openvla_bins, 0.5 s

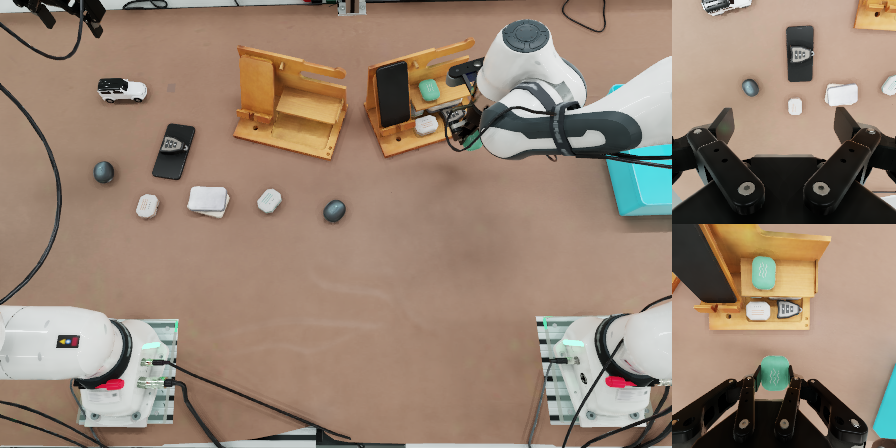R 315 -204 1023, 5 24 97, 96 -29 2, 45. L -470 -350 793, -3 36 93, 97 22 -5, 88. Camera 1045, -3 -32 -95

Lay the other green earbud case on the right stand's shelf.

130 44 163 139 128 127 13 128 128 128 128 128 128 254
